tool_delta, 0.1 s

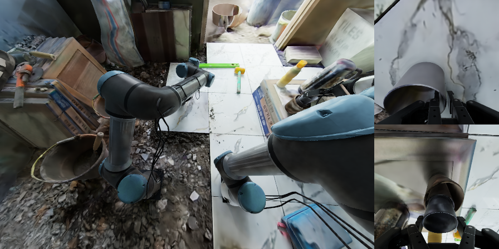R 673 462 384, 2 86 50, -100 0 3, 64. L -46 714 532, -28 88 -38, 79 -1 -61, 18. Camera 758, -1 91 42, 100 1 0

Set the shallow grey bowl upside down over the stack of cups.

R503500504499501500459 L500500500500500500482
